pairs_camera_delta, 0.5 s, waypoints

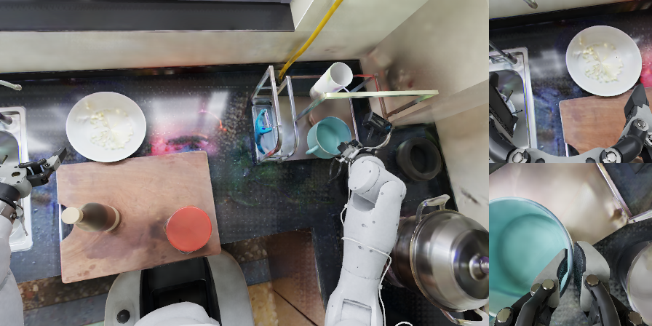R 309 -53 833, 7 -43 90, 87 46 16, 6. L -435 -31 557, -13 -72 68, 98 3 21, 121. Camera 847, 22 -17 -96

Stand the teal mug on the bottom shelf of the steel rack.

R: position x=-22 y=-63 z=+25 rotation rx=-1.6 ry=+1.2 rz=+8.9 grip=-6
